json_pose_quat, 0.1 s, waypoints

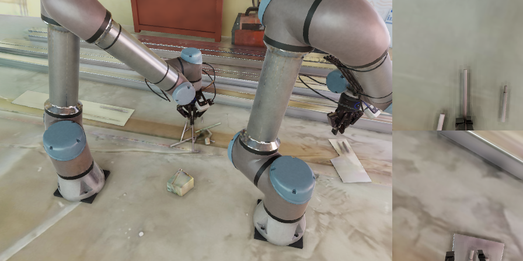R 418 -538 63, -1 0 -100, 43 -90 -1, 25. L 402 39 16, -1 0 -100, 26 -97 0, 3. Camera -533 -204 795, 74 18 -65, 23 -97 0
{"right": {"position": [0.418, -0.538, 0.063], "rotation": [0.002, -0.976, -0.220, 0.004], "gripper": 0.025}, "left": {"position": [0.402, 0.039, 0.016], "rotation": [0.001, -0.991, -0.131, 0.003], "gripper": 0.003}}

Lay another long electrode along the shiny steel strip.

{"right": {"position": [0.427, -0.521, 0.078], "rotation": [0.002, -0.965, -0.261, 0.004], "gripper": 0.024}, "left": {"position": [0.402, 0.038, 0.038], "rotation": [-0.002, -0.991, -0.131, 0.002], "gripper": 0.000}}
